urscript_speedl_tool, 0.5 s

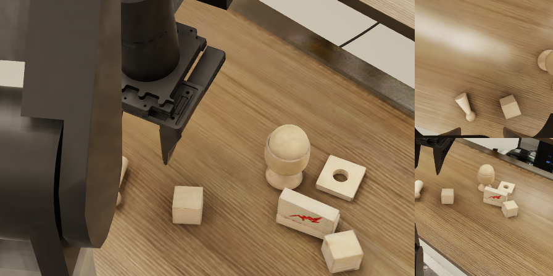R -68 500 414, 5 98 17, 90 3 -43, 59. Camera 592, 0 77 64, 100 0 0

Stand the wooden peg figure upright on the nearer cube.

speedl(in_tool([-0.053, -0.022, -0.010, 0.11, 0.67, -0.28]), a=5)
rq_move(47)
